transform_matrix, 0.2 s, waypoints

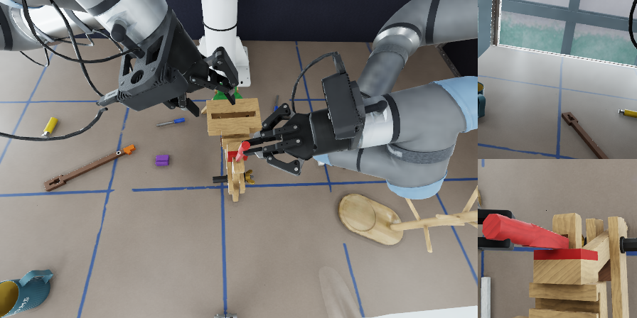R 546 -12 383, 0 44 -90, -1 -90 -44, 78. L 633 52 369, -3 -90 -42, -99 -4 15, 15. Camera 807 5 703, -41 7 -91, 6 100 5
right matrix: 1.000 -0.008 0.000 0.546 -0.007 -0.899 0.437 -0.012 -0.003 -0.437 -0.899 0.383; gripper: 0.078
left matrix: 0.150 -0.988 -0.028 0.633 -0.424 -0.038 -0.905 0.052 0.893 0.148 -0.425 0.369; gripper: 0.015

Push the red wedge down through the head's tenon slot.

left matrix: 0.159 -0.987 -0.033 0.635 -0.467 -0.046 -0.883 0.052 0.870 0.155 -0.468 0.368; gripper: 0.000
